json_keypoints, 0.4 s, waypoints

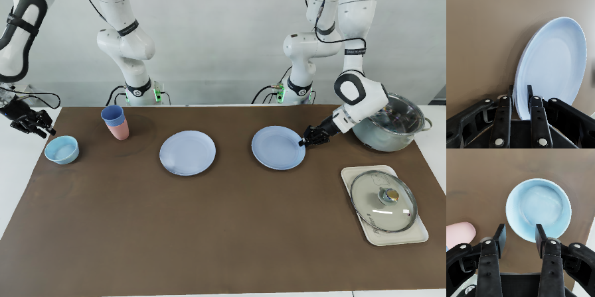R 421 -637 144, 1 32 -95, 5 -95 -32, 38. L 401 337 33, 4 -61 -79, 6 -79 62, 21. Camera 1043 -36 899, -58 4 -81, 3 100 2
{"right": {"points": [419.8, -676.3, 257.7, 419.7, -609.9, 153.6, 422.6, -665.1, 134.8]}, "left": {"points": [395.4, 410.3, 127.2, 402.0, 320.3, 45.4, 399.6, 352.8, 19.9]}}

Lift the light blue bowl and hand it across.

{"right": {"points": [426.0, -732.9, 235.2, 421.5, -673.4, 127.0, 425.4, -729.8, 111.7]}, "left": {"points": [394.2, 426.8, 139.7, 401.0, 336.9, 57.8, 398.4, 369.7, 32.2]}}
